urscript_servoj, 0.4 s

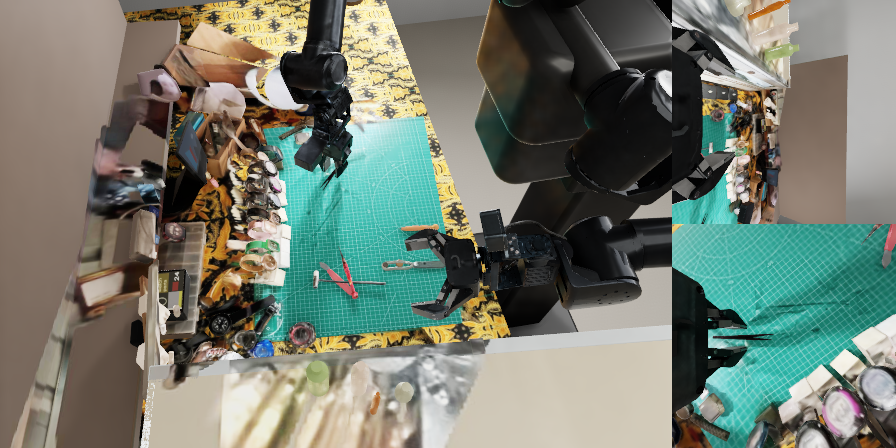R joints -66 -45 111 -101 -92 53 -25, 294 -220 29, 0 0 -100, 76 -66 0, 29. L joints 70 13 7 -151 10 4 -2, 261 228 290, 96 -15 -24, -16 -99 -1, 107. Camera 430 585 1040, -9 -53 -84, -98 18 0
servoj([-1.1603, -0.7901, 1.9357, -1.7592, -1.6018, 0.9261, -0.4424]) # right
rq_move(184) # right
servoj([1.2219, 0.2182, 0.1247, -2.6333, 0.1678, 0.0650, -0.0319]) # left
rq_move(0) # left

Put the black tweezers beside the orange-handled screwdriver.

servoj([-1.1349, -0.7743, 1.9435, -1.7234, -1.5859, 0.8952, -0.4311]) # right
rq_move(224) # right
